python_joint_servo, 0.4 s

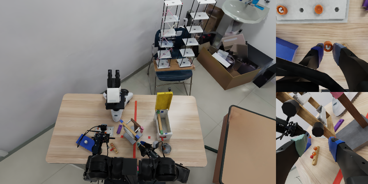R joints 2 36 -66 66 57 33 52, 214 -35 116, 66 75 -2, 52 -48 -70, 35. L joints -1 -24 4 94 -23 7 71, 253 224 68, 27 -1 -96, -1 -100 0, 14. Camera -104 -26 1325, 52 1 -85, 3 -100 1
right.servo_j([0.042, 0.634, -1.146, 1.152, 0.989, 0.568, 0.908])
right.gripper.move(0.035)
left.servo_j([-0.020, -0.420, 0.063, 1.636, -0.404, 0.117, 1.240])
left.gripper.move(0.014)

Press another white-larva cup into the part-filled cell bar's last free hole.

right.gripper.move(0.036)
left.servo_j([0.143, -0.358, 0.124, 1.840, -0.304, 0.235, 1.262])
left.gripper.move(0.008)
